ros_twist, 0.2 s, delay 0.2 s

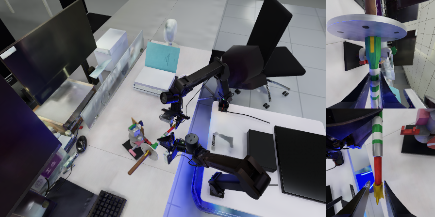R 283 70 153, -6 52 -86, 91 -33 -26, 31. L 333 193 170, 98 -5 -19, 18 -20 96, 18. Camera 201 627 1023, 16 -60 -79, -97 -26 0

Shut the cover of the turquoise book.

right_twist: {linear: {x: 0.002, y: -0.006, z: 0.007}, angular: {x: 0.00, y: 0.00, z: 0.00}}
right_gripper: {position: 0.032}
left_twist: {linear: {x: -0.004, y: -0.002, z: 0.001}, angular: {x: 0.00, y: 0.00, z: 0.00}}
left_gripper: {position: 0.000}
